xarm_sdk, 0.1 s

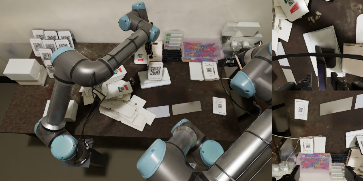R 368 -421 423, 48 -3 -88, 1 100 -2, 87. L 603 -71 195, -39 -29 -87, 92 -9 -38, 41. Camera -107 -8 1055, 46 3 -89, 4 -100 -1
right.set_servo_cartesian([368.4, -421.5, 423.1, -178.6, 28.9, 179.9])
right.set_gripper_position(847)
left.set_servo_cartesian([603.3, -70.6, 195.4, -156.4, 17.7, 91.9])
left.set_gripper_position(396)

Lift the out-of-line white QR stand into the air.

left.set_servo_cartesian([592.6, -11.7, 235.5, -165.0, 28.6, 80.9])
left.set_gripper_position(395)
